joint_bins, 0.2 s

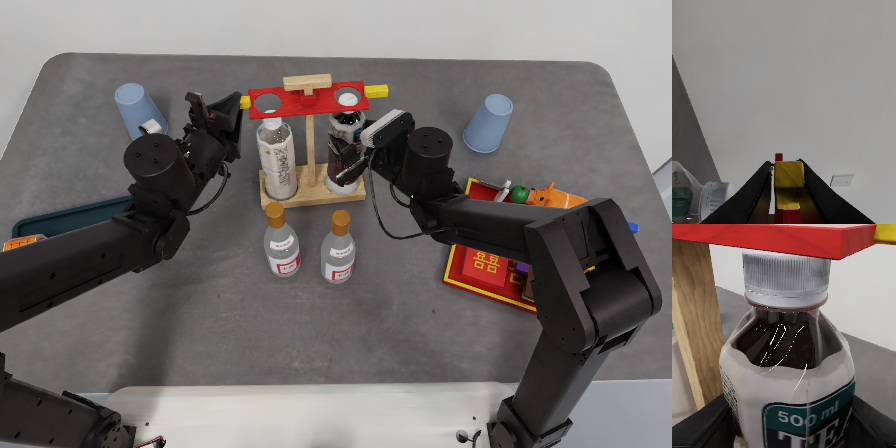R joints 22 108 57 43 -19 -4, 479 -51 170, 74 65 -18, 66 -75 1, 49. L joints -22 92 47 47 1 -89, 457 118 257, 93 -38 0, 0 0 100, 14. Camera -2 -12 747, 46 -3 -89, -1 -100 3

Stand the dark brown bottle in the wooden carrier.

128 131 126 133 128 128 18 128 128 128 128 128 128 0
